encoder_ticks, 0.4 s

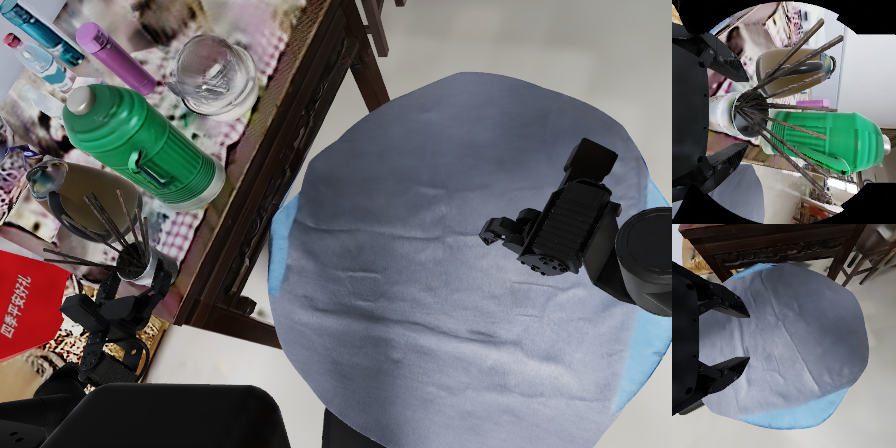R joints -62 -78 79 -122 -156 15 -57, 378 -234 288, 18 23 -96, -43 -86 -29, 75. L joints -39 89 -113 -107 70 -57 40, 358 502 273, 92 23 -32, 24 -97 0, 108. Camera 149 -210 1062, 32 33 -89, 10 -95 -31
1345,1165,2943,661,269,2216,1397,75,1601,3059,763,833,2840,1398,2499,108

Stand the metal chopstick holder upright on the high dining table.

1345,1165,2943,661,269,2216,1397,75,1619,3086,744,798,2781,1372,2540,108
